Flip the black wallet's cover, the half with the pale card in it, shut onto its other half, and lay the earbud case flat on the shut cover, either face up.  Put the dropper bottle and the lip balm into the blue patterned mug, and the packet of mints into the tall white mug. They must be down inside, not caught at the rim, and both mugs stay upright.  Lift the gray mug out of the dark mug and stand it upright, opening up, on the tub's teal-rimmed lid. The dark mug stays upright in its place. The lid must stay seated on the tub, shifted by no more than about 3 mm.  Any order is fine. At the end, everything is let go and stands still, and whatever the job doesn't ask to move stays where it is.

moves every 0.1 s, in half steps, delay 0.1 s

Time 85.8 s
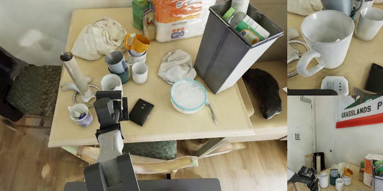C562 R469691335498558581600500503071

R492530520
R493532517
R493530515
R493528515497498500500
R494526512
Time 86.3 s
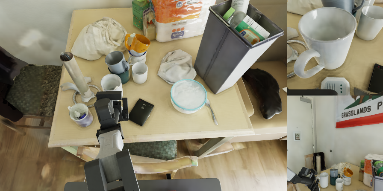C562 R468693336498558582600500503071

R495526511
R495522511
R495522511
R495522511
R496518508
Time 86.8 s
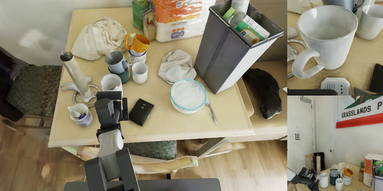C562 R468695336498558581600500503071

R496510505
R496500505
R498498504
hold
R500504497
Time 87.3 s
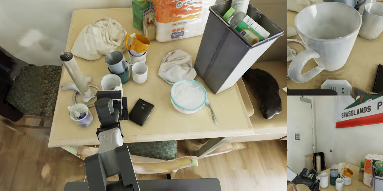C562 R468695338498558581600500503071

R500504497
R500504497
R500504497
R500504497
R500504497
R500504497
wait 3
R500502497500498500479
R500502497500498500479
R503494490500498500489
R504486485500500500492
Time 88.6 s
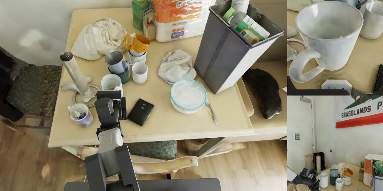C562 R467696337497559581600501503058

R511464467500500500492
R515444449499500498492
R544422451490500497490
R565400468485500496490
R599402480487500499490
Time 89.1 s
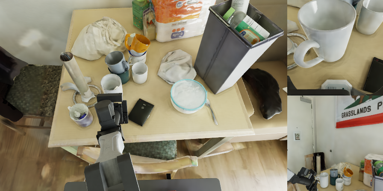C562 R471691331497564577600500504058

R626412483492500499490
R618436469504498499490
R597454457514494499490
R559470455516492498490
R531472471519490499490
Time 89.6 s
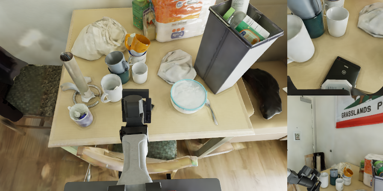C562 R495684324500566575600501499058

R509460499522492499490
R503452510522494499490
R505448516522496499490
R507452513519498499490
R507456510516500498490
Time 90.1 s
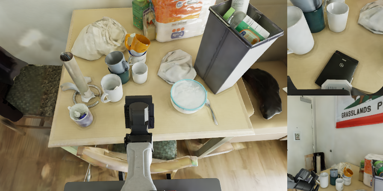C562 R495684323497564577600501503058

R507458507514500499490
R507462507512500499490
R505478504509500499490
R503496500
R499508496
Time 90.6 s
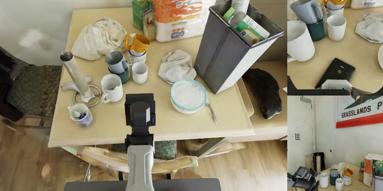C562 R496678325497558582600501503058

R499508496
R499506498
R499504498
R499504498
R499506498
R499504498
R499504498
R499504498
R499504498
R502504499
R502504499
R502504499
R499504498
R499504498
hold
R502518523
R502530548500500500490
R501528549
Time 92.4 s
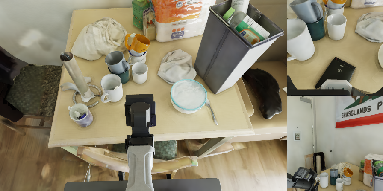C562 R496684325497562579600501504058

R499516560507500500490
R500498564514500499490
R498492573517500500490
R500488562516500501490
R500492547513500501490
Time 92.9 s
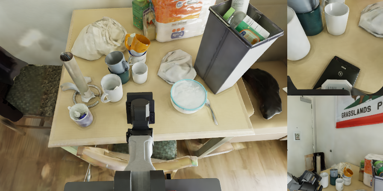C562 R496689331497562578600501504058

R501494539513500501490
R499498536513500501490
R499498533510500500490
R500498527510500500490
R500498524507500500490
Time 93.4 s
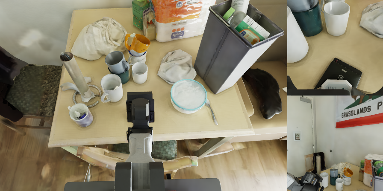C562 R496692332497562579600501504058

R499502523507500500490
R500502520506500501490
R500502517
R499502516
R501502514
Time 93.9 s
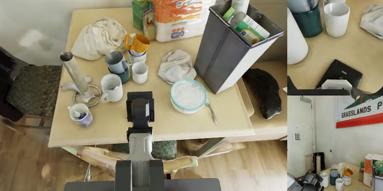C562 R496692333497560580600501504058

R501502514
R501502514503500500517
R499502513503500500517
R500502507500500500513
R499496506
R499492506
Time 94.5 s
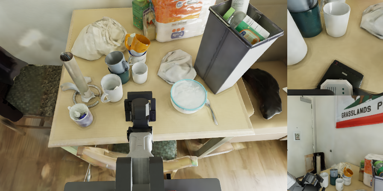C562 R496693335497560580600500504075

R500496503
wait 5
R499492496
R500482493
R499458486
R499432478
R494402495504492502494
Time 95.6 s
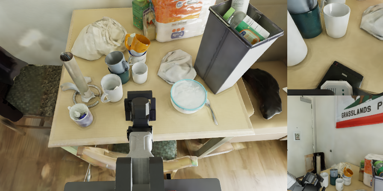C562 R496690334497561579600501504072

R486380515509484506494
R476392562515464511485
R469418587517448513488
R468446595518438512485
R464484587514430512500
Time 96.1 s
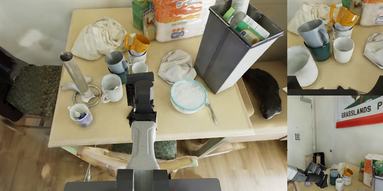C562 R494668351479546586597504522051

R462504567511428509490
R463500559516426508500
R471486548523426508495
R476476542529428509500
R483482525527434507500
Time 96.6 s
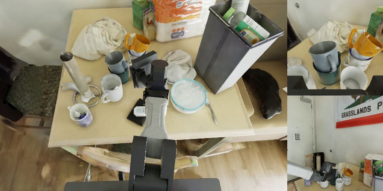C562 R491665369443531576580502560039

R487490509524440505500
R486502495515454504500
R487506489508464504500
R488512484502476503500
R492512486500486503500
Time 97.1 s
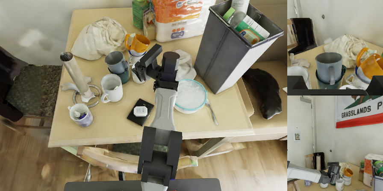C562 R490662373424519562563494578039

R495514486497492502500
R500516490496496501500
R501516492496496501500
R501516492
R503516493494498502500
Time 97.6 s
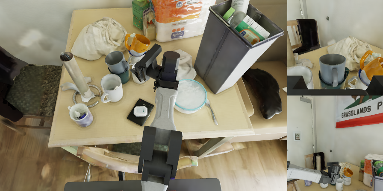C562 R489661372422518560560494580039

R504516495
R502514496
R500510497
R499504498
hold
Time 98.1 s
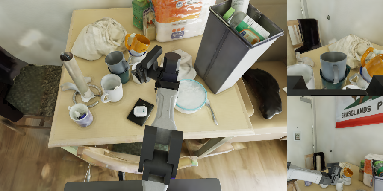C562 R490663371422519559560496580039

hold
R484510512
R469518522499502498500
R470516524
R467510529
R466498532
R472492533504506499500
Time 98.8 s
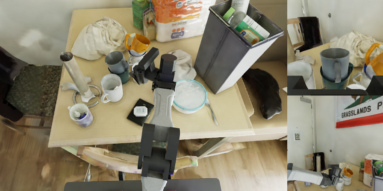C562 R485669373421520557558497581039

R480492527503508498500
R486494525502508499500
R487490527503508500500
R486490528503508500500
R483492525503508500500
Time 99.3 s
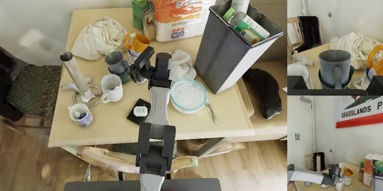C562 R483670376421520558558497581039

R482492526503508500500
R483490525504506499500
R488484524504506499500
R492480520504506499500
R495480516504508499500
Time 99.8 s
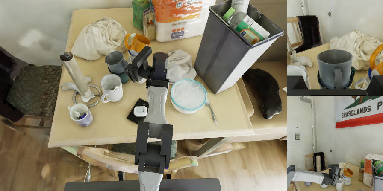C562 R481671377421520558558497581039

R495484514503508500500
R497486512502508499500
R494486512503506500500
R495486511
R496486508
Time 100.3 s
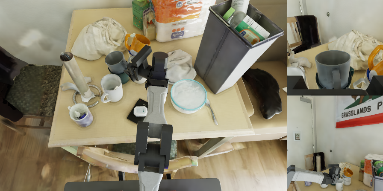C562 R480671378422521559560497580039

R499486508
R502486506
R502488503
R502490503
R501492502
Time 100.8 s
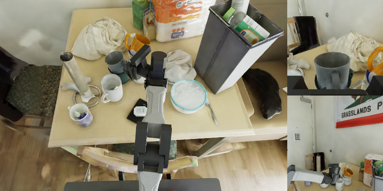C562 R480670379423520560561496579039

R501494502
hold
hold
hold
R500500497499500498460
R500500497499500498460
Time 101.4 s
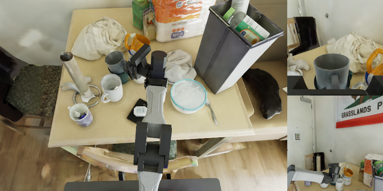C562 R480669379423519560561495579025

R500500497499500498475
R502500499497500500489
R502500499497500500489
R502500499499500498489
R496482501
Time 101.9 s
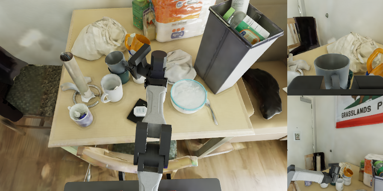C562 R480669379423520560561496579011

R492464503
R489444505
R485428506
R481414508510498500490
R479412508510496500490
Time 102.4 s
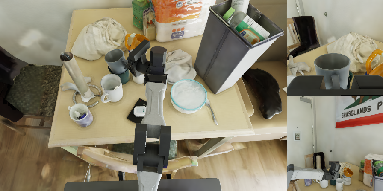C562 R479664380424523561562499578011

R476410508508496501490
R475408506510496503490
R480438502507496503490
R486472501
R489494498
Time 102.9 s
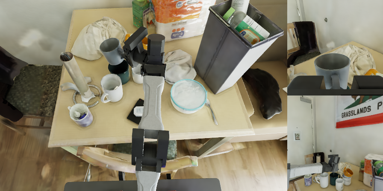C562 R477650381424521561562495579011

R493500500
R491494501
R492486503507498503490
R492482503507498503490
R492482503507498503490
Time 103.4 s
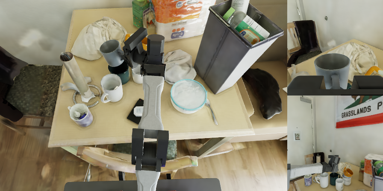C562 R477653381424523561562498579011

R492482503508496501490
R495484504507496500490
R497486502506498501490
R498490501
R499494498
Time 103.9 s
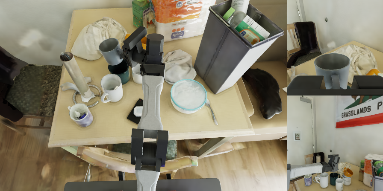C562 R476651382424521561562496579011

R498496497
R498500497
R499500496
R499500496
hold
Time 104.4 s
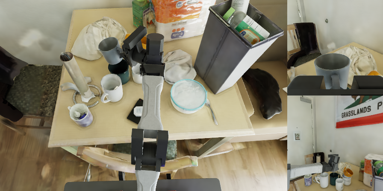C562 R476651382423520561561496579011

hold
R511488492
R524474485498504501490
R546440464496508505490
R566402445495512506490
R588352427501516509490
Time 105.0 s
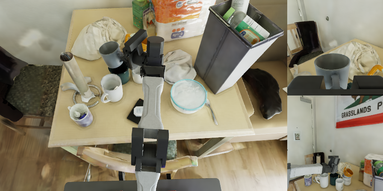C562 R480653376424524560563505578010

R598314417510518507490
R597314402511518509490
R589336398510518510490
R588382397507518513490
R592424402502520516490
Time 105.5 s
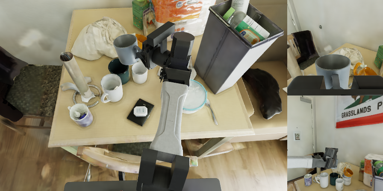C562 R499625358431516571573507569010

R609464416503522518490
R623486431507524517490
R630502451514524512490
R627510465520522508490
R617516477525518504490
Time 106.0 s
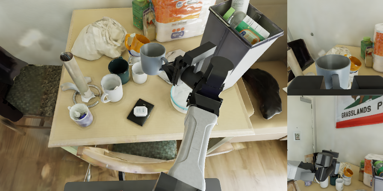C562 R525631346443509582582516555010

R609522483527514500490
R603540489528512497490
R604568494525510497490
R602598488519512499490
R599608480514512499490
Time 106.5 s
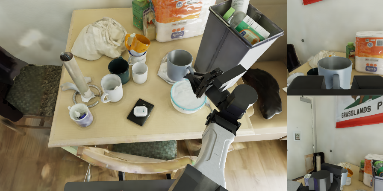C562 R543639343449497586585507551010

R584592473513512498490
R572572470515512494490
R550544476515510494490
R535528484513508493490
R523518494508506497490
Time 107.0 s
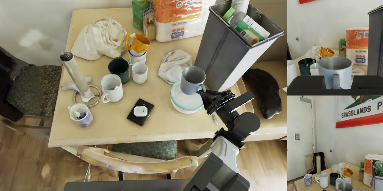C562 R555653337451492587587501549010

R517514500503506500490
R518516502501508504490
R521520502497510507490
R522522504497510507490
R522524504497510507490
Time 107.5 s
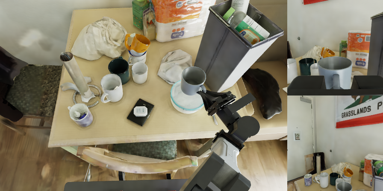C562 R554652337450491586586498550010

R521522502497510507490
R518512504496510505490
R514500505500508503490
R508496504501506502490
R504496502
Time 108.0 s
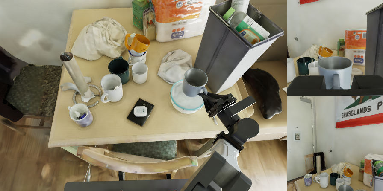C562 R557656337453491588588501547010

hold
hold
hold
hold
R496514501503494498490
R493530500506490495490
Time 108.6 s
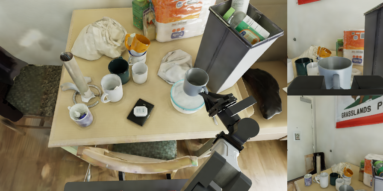C562 R557655337454491588589502546010

R493528500507490493490
R491530501505490494490
R490516500507488493490
R490508500509488491490
R490504500506488491490
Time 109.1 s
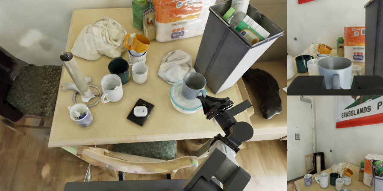C562 R556664337453490588588503548010

R493502500506490491490
R494498502506490491490
R497502502506492491490
R497508502504492492490
R497510502503492493490
